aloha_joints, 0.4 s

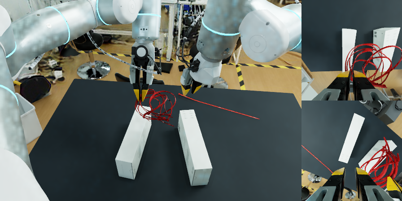R joints -107 55 9 102 -77 10 -73, 797 -24 267, 9 10 -99, -54 84 3, 25. L joints 106 35 -4 61 62 -22 -115, 769 145 243, -50 -2 -86, 1 -100 2, 4. Camera 164 22 792, 73 11 -67, 14 -99 0
[1.851, 0.609, -0.062, 1.057, 1.082, -0.385, -2.007, 0.03, -1.859, 0.963, 0.151, 1.773, -1.342, 0.181, -1.269, 0.18]

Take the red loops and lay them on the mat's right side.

[1.884, 0.547, -0.120, 1.061, 1.089, -0.400, -2.015, 0.00, -1.859, 0.963, 0.151, 1.773, -1.342, 0.181, -1.269, 0.18]
